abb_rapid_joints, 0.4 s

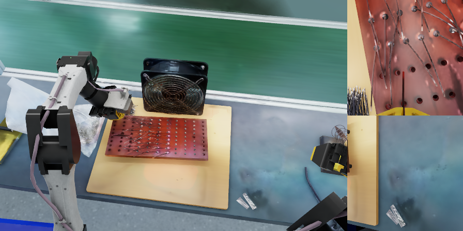R joints -49 99 96 -90 -40 -42, 279 -385 226, 47 46 -76, 0 -86 -52, 94. L joints 8 125 109 -77 32 108, 423 200 108, 3 -53 -85, -98 13 -11, 0. Camera -116 -44 968, 54 7 -84, 13 -99 0
T_ROB_R: MoveAbsJ [-49.1,99.4,96.0,-89.8,-40.4,-41.8], vmax, fine, tool0;
T_ROB_R: g_MoveTo 94.0;
T_ROB_L: MoveAbsJ [7.6,125.4,109.1,-77.0,32.2,108.4], vmax, fine, tool0;
T_ROB_L: g_MoveTo 0.0;

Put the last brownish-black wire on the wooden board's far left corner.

T_ROB_L: MoveAbsJ [8.5,129.8,113.5,-73.4,34.6,108.2], vmax, fine, tool0;
